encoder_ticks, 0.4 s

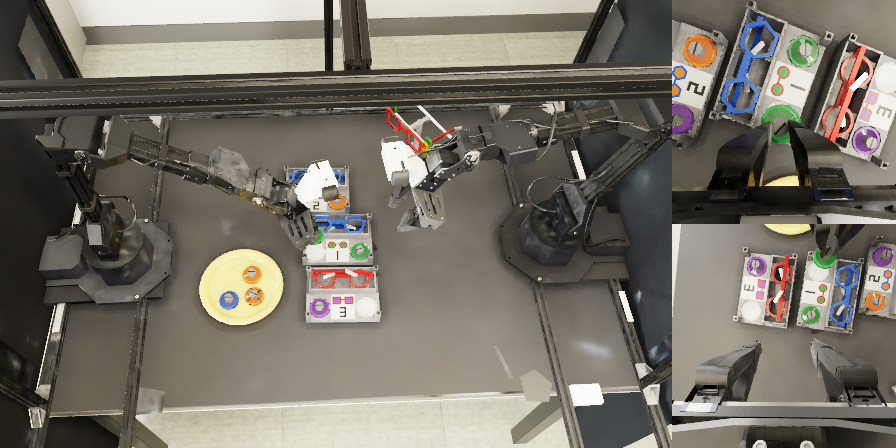R joints 6 -17 26 1 52 -1, -40 -108 228, -7 50 -86, 99 11 -2, 50. L joints -2 3 30 11 33 -27, 9 51 99, 9 -44 -90, -96 -29 5, 15. Camera -628 38 1175, 52 -3 -86, -5 -100 0
2118,1859,2349,2062,2635,2038,50,2020,2077,2384,2176,2423,1736,15

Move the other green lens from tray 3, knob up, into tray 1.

2120,1895,2291,2056,2724,2043,51,2013,2118,2365,2195,2459,1715,0
